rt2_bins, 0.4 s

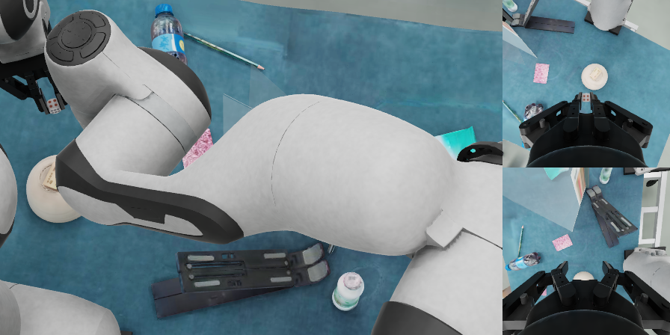R 259 147 217, -2 -7 -100, -99 10 1, 72. L 369 307 167, -29 -11 -95, -40 91 2, 16. Camera -113 -34 1219, 35 3 -93, 8 -100 0

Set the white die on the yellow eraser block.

0 127 124 131 130 129 128 39 96 131 112 128 128 128 254
